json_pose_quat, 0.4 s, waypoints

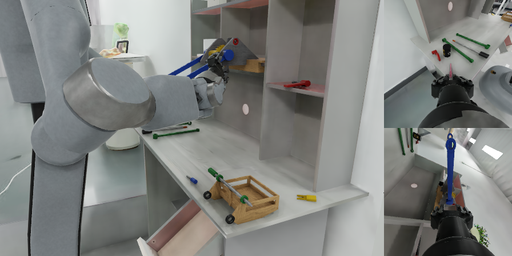R 506 -34 355, 65 71 28, -41 1 91, 45. L 386 601 9, 44 -45 -77, -70 -72 2, 13. Camera 25 -881 410, 38 88 -28, 92 -40 0
{"right": {"position": [0.506, -0.034, 0.355], "rotation": [0.401, 0.128, 0.585, 0.693], "gripper": 0.045}, "left": {"position": [0.386, 0.601, 0.009], "rotation": [0.135, 0.874, -0.350, 0.307], "gripper": 0.013}}

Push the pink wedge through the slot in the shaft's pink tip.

{"right": {"position": [0.505, -0.032, 0.365], "rotation": [0.426, 0.127, 0.581, 0.682]}, "left": {"position": [0.385, 0.599, 0.019], "rotation": [0.134, 0.874, -0.352, 0.307], "gripper": 0.000}}
